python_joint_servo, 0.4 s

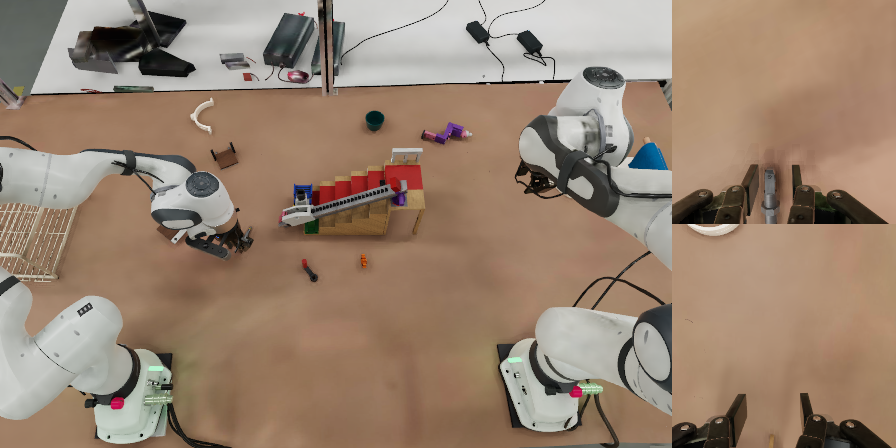R joints -12 -26 16 -144 8 119 82, 403 -483 286, 0 0 -100, -99 -12 1, 48. L joints 47 54 -72 -142 79 127 119, 361 285 24, 0 1 -100, 39 92 1, 31. Camera -157 -10 1206, 44 0 -90, -2 -100 -1
right.servo_j([-0.206, -0.452, 0.279, -2.519, 0.143, 2.078, 1.432])
right.gripper.move(0.048)
left.servo_j([0.829, 0.945, -1.263, -2.484, 1.376, 2.216, 2.083])
left.gripper.move(0.031)

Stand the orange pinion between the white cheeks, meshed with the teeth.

left.servo_j([0.803, 0.959, -1.240, -2.471, 1.397, 2.227, 2.061])
left.gripper.move(0.032)
